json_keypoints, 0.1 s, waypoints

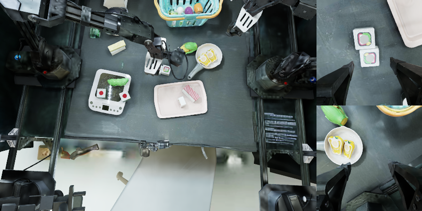R 137 -258 163, 16 24 -96, 84 -55 0, 60. L 12 25 48, -5 -17 -98, -97 24 1, 60. Camera -310 8 794, 20 1 -98, 5 -100 0
{"right": {"points": [118.2, -287.2, 277.6, 103.5, -236.1, 162.8, 170.3, -280.0, 162.6]}, "left": {"points": [18.6, 44.9, 166.4, -26.5, 34.6, 48.6, 51.5, 15.1, 47.9]}}

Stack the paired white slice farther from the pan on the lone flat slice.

{"right": {"points": [118.6, -286.4, 269.3, 101.5, -238.5, 153.4, 168.7, -282.6, 153.1]}, "left": {"points": [19.5, 43.6, 171.6, -25.7, 33.8, 53.8, 52.2, 14.0, 53.0]}}
